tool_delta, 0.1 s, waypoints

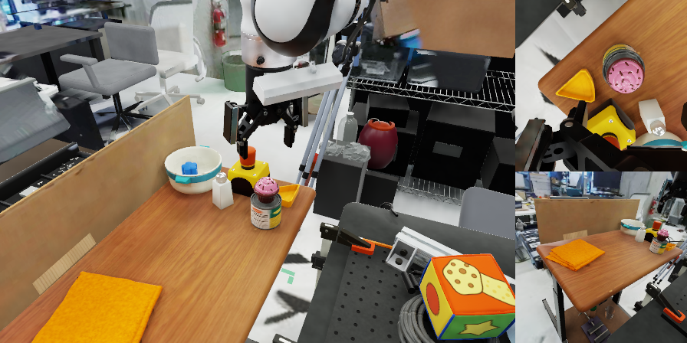R 16 340 588, -1 100 3, -90 0 -44, 89. Camera 507, 0 55 84, 100 0 0

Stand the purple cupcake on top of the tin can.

R504501499500503500500
